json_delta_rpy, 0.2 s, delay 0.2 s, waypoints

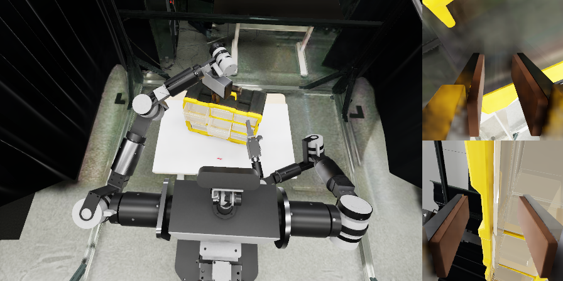R 434 -108 283, 92 22 31, 33 -8 -94, 31. L 534 49 325, 0 0 -100, -64 -77 0, 17. Camera -146 35 1209, 46 2 -89, 6 -100 0

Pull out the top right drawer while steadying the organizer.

{"right": {"position": {"x": 17.0, "y": 4.0, "z": 5.4}, "rotation": {"roll": 0.1, "pitch": 0.0, "yaw": -0.2}, "grip": 0.40}, "left": {"position": {"x": -0.6, "y": -0.1, "z": -0.1}, "rotation": {"roll": 0.1, "pitch": 0.1, "yaw": -0.1}, "grip": 0.24}}
